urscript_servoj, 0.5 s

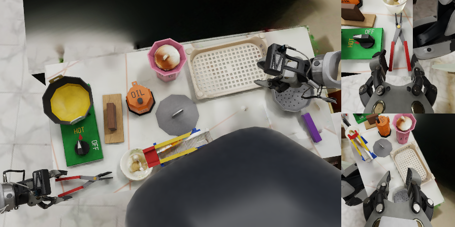R joints -74 28 42 -122 -19 -22 -9, 327 -321 210, 48 57 -67, 77 -64 0, 43. L joints 3 -49 72 -55 62 -20 75, 309 309 39, -18 -81 -56, -97 23 -1, 62. Camera 181 19 1011, 19 -9 -98, -44 -90 0
servoj([-1.2914, 0.4903, 0.7413, -2.1319, -0.3334, -0.3913, -0.1552]) # right
rq_move(164) # right
servoj([0.0492, -0.8611, 1.2592, -0.9564, 1.0788, -0.3488, 1.3040]) # left
rq_move(123) # left

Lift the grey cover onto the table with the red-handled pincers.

rq_move(162) # right
servoj([0.1303, -0.8750, 1.1982, -0.8743, 1.0948, -0.3575, 1.3234]) # left
rq_move(122) # left
